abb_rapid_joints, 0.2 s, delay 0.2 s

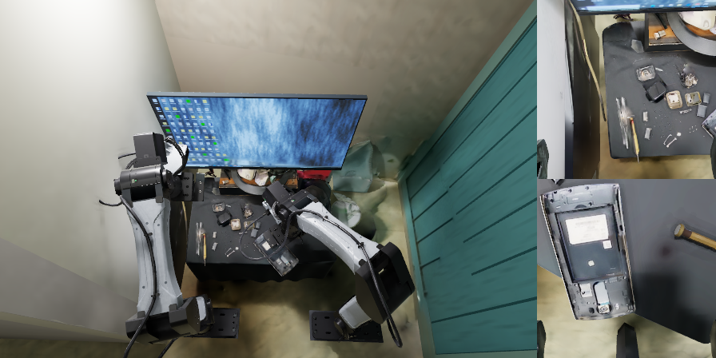R joints 39 91 69 -64 3 3, 233 -34 120, 9 1 -100, 57 -82 4, 98. L joints 14 77 99 -83 7 12, 282 257 322, 49 0 -87, 0 -100 0, 98. Camera -97 37 982, 53 -1 -85, 2 -100 2
T_ROB_R: MoveAbsJ [38.8,91.0,69.3,-64.2,2.8,3.4], vmax, fine, tool0;
T_ROB_R: g_MoveTo 98.2;
T_ROB_L: MoveAbsJ [13.7,77.3,98.5,-82.7,6.8,12.0], vmax, fine, tool0;
T_ROB_L: g_MoveTo 98.2;

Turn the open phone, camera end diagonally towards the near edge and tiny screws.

T_ROB_R: MoveAbsJ [41.9,99.1,67.4,-58.3,0.7,2.0], vmax, fine, tool0;
